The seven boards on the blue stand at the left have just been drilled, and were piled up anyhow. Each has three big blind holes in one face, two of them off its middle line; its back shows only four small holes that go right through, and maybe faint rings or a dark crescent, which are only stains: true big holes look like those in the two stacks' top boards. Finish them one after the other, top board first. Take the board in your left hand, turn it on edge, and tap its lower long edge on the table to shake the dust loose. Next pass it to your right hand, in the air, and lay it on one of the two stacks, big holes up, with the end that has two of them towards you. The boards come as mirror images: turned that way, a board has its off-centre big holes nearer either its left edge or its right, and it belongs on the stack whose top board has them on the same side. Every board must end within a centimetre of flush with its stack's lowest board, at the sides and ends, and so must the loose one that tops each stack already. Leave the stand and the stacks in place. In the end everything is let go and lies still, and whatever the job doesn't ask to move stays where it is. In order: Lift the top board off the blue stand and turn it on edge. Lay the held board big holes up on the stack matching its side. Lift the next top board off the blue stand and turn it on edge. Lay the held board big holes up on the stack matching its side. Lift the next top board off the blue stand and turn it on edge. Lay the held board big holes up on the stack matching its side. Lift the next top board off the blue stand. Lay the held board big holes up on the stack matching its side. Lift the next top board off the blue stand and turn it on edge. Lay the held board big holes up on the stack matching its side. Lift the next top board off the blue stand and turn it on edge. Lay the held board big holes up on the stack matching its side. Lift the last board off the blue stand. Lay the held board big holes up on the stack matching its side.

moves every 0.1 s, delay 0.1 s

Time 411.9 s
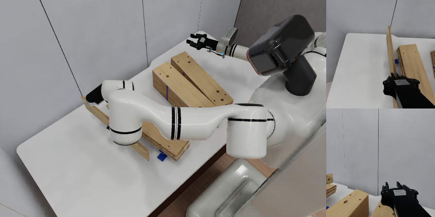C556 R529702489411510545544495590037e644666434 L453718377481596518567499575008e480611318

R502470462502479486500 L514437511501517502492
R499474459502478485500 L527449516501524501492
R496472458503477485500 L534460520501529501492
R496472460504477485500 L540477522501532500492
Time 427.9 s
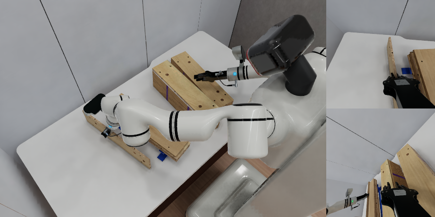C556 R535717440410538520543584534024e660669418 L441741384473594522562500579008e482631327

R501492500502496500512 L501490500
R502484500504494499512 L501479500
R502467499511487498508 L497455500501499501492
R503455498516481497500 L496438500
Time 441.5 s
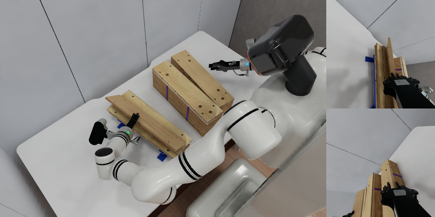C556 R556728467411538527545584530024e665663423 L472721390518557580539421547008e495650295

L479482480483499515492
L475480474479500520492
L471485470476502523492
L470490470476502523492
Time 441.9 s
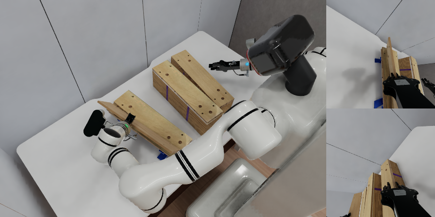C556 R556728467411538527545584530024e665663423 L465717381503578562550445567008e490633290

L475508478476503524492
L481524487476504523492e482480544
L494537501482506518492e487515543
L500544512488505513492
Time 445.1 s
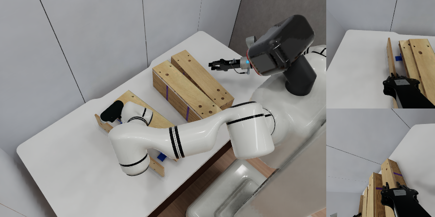C556 R555725465412542523546586522034e666658429 L458733374471592526564498577008e482627308

R493460491480496496500 L496436498505505501492
R492459489478495494500 L496432498505505502492e508453473
R489460488478495494500 L500431502507507502492e514454470
R487460490478495495500 L505434501509508501492
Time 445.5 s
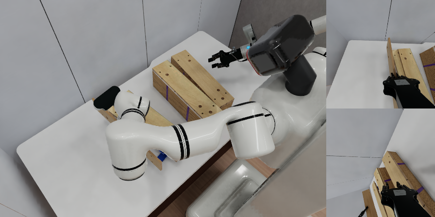C556 R553712459415552503552585492035e663635447 L459708375473590535571493570008e484609298

R486462488477495496500 L513438505513512501492
R484461490478495496500 L519439512517516502492
R483462487478495496500 L527449515521518502492
R482462486478495497500 L531458517523519501492
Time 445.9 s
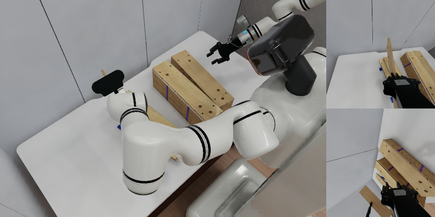C556 R549699452419555479559572464035e648614458 L467683381483579559586483548008e493596286

R483464484477495497500 L536470516523520499492
R484466483476496496500e478500504 L538475518524520497492
R485467481475495496500e480509503 L537478520524521496492
R487469481475495497500 L538475524524522497492
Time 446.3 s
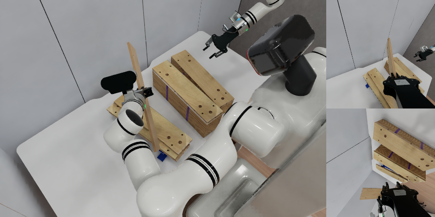C556 R543685445424549457565551443035e637609460 L482670389505556582597477510008e499614274

R486469481475496496500 L538473527525523498492
R486468480474496496500 L539473528525524499492
R483468477474496496500e478523500 L538473528525524498492
R480469474475496496500e480525499 L539472527524525498492
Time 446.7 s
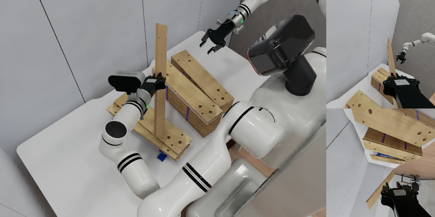C556 R538672438429533438570522432035e628614461 L497661398535528589593481469008e498640282

R475476468480497498500 L537474526523524499492e485527556
R471482463485498498500 L536475526523523499492
R469485462491498499500 L526481520516517499492
R470490466497498500500 L519486514511512499492
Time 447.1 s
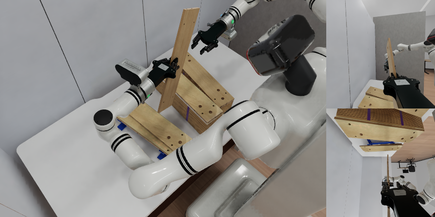C556 R528663426432519429572501431035e621620460 L511652408563502578578496437008e493651302

R478495475e494506499 L509492506506506499492
R486496482e499509499 L504496503502502499492
R495500493500500500465 L500498501
R499500497499500500465
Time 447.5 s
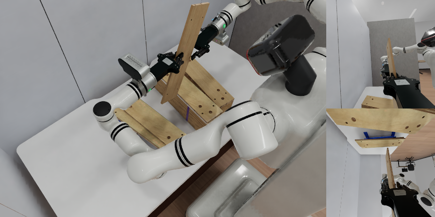C556 R520661417433518428573500432029e618622459 L515650410569497573573500431008e492652310

R499499500499500500477
R499500501500500500492
R499500500500500500492
R499499500500501500492
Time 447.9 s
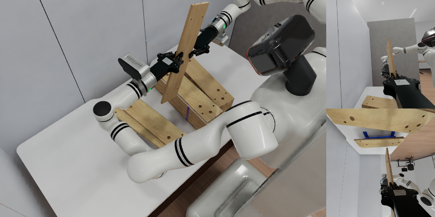C556 R520661417433517427574500432008e618622459 L514650410568497573573500432008e492652310

hold
hold
hold
hold
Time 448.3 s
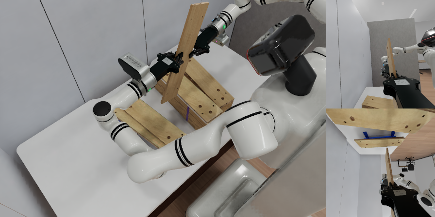C556 R520661417433518428573500432008e619622459 L514650410568496573573500432008e492652310

L501499499500500500516
L500499499500500500516
R506504507501500501492 L494498493500500500514
R513506513502499501492 L486497488
R521516525513500504492 L473501479493495497500
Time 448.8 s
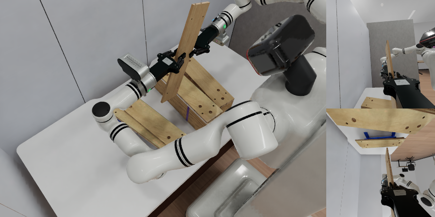C556 R522661419433518428573501432008e620622460 L514648408569495572572501431023e492651309

R527522533523501508492e529493504 L463508471487492494500
R527523537529502509492e537488503 L467528479479487491500
R524522535531503510492 L477544492474484488500
R523521533532502510492 L486554498472483488500
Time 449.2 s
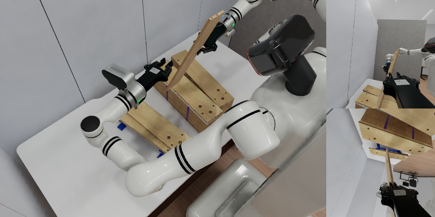C556 R530670431429532438570532436008e630620460 L503653401560504580579478442023e492648299

R524522532532502510492 L487553500473483488500
R524521532532503510492 L488552500473484488500
R525523532531503510492 L488553500472484488500
R525523532531503510492 L488552500473484489500
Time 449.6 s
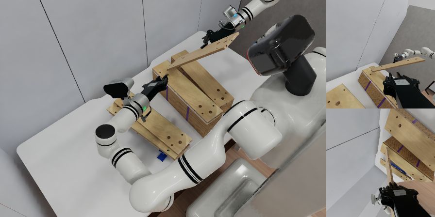C556 R539679444420545459560569459008e645616459 L499674401544527586580445476023e494645290

R525524532531503509492 L488552500473484489500
R524527530531503509492e535519484 L488551500473484489500
R523531529531503510492 L487549501474485490500
R516547519524503509492 L490551504474486490500
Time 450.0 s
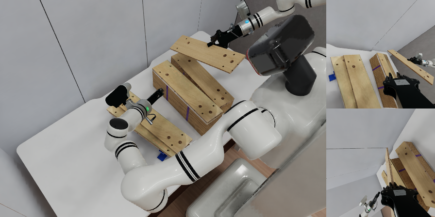C556 R547688459412545484546589498008e659623453 L495695401532552579568429519023e490637291

R510561511519503507492 L492554506474486490500e478481542
R502565501511502505492 L501552513482490494500
R496561495506501504492 L508549519489494498500
R493545492503500503492 L514537518495498499500
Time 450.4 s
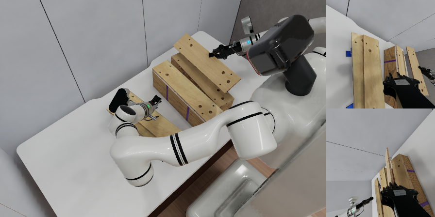C556 R551711465408540498539589522008e663645443 L494717404528571565551432552023e484633304

R494530493501500502492e484524491 L513524514
R495512496e491509498 L505511507
R497502497 L501505502
R497497497 L497502501
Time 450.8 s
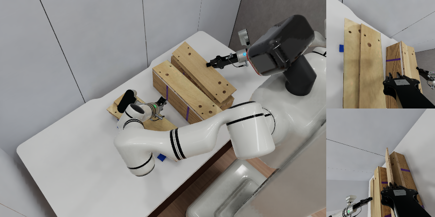C556 R550722463408539500538589524008e658655439 L499725408528572563551433554023e484638311

R498497498 L498502500
R498497498 L498501500
R498497498 L498501500
R498498499
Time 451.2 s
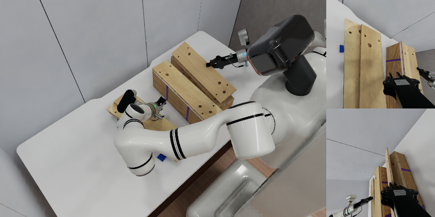C556 R550722463408539499537590524008e658655439 L498725409528572563551433554023e484638311

R499498499
hold
hold
hold
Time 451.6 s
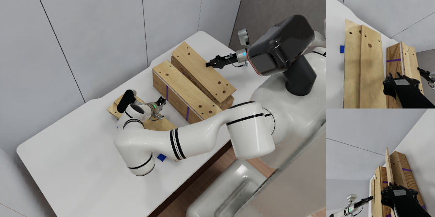C556 R549722463408538499537590524008e658656439 L498725409527572563551433554023e484638311

hold
R503505497500501500507
R506510494501502501500
R506509495501501499514
R504505497501501497508
R505505501503500494512
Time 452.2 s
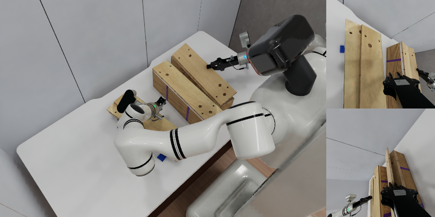C556 R551723461408538501537589525015e659657437 L498725409527572563551433554023e484638311

R509510502504500492506
R514513508505500493505
R516515510503500496500
R516512510
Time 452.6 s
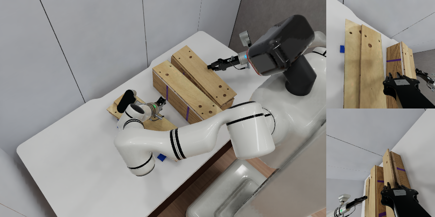C556 R554727463411545503544585529024e661654438 L498725409527572563551433554023e484638311

R513506508
R508503504
R505504503
R503503501
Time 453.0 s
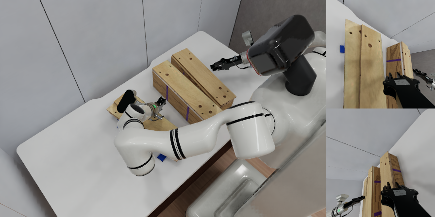C556 R558728465411546503545584530024e661654438 L498725409527572563551433554023e484638311

R503503501
R502502501
R502503501
R502502501
R501502500
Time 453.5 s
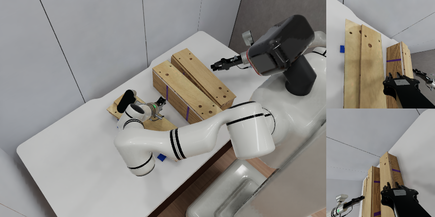C556 R558729466411546503545584530024e661654438 L498725409527572563551433554023e484638311

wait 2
R492499496
R484498492
R482496490
R486498492
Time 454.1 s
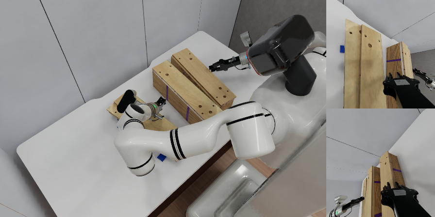C556 R555729464412547504546584529024e661654438 L498725409527572563551433554023e484639312

R493499495 L496509504
R496498497 L493519508
R503497502 L494513504
R508495505 L495503498
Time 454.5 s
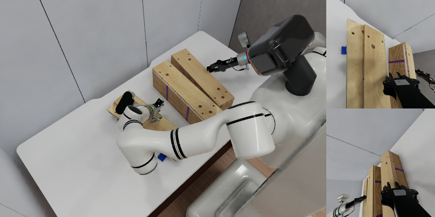C556 R553728463412547504546584529024e660655438 L496730410527573563551434555023e486642313

R510493508 L485499485
R510493508 L476500475
R505494504 L472502471
R502497502 L473504472
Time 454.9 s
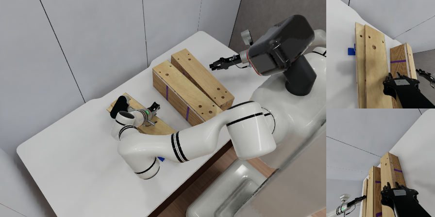C556 R556727465412547504546584530024e662653439 L491730404528572564551433553023e487643310

L481502480
L486501486
L487489486500499500507
L485478485500499500507
